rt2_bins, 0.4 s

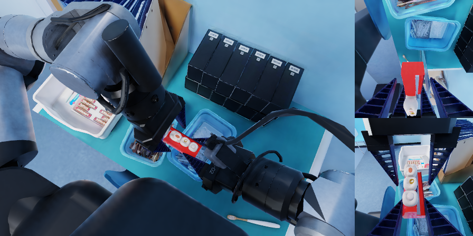R 247 21 362, 4 87 -50, 100 -5 0, 38. L 250 65 368, -1 -37 -93, 100 -4 0, 65. Camera 150 0 867, 27 16 -95, 50 -87 0

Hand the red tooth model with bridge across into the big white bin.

0 127 128 127 128 129 128 255 128 128 128 128 128 128 106
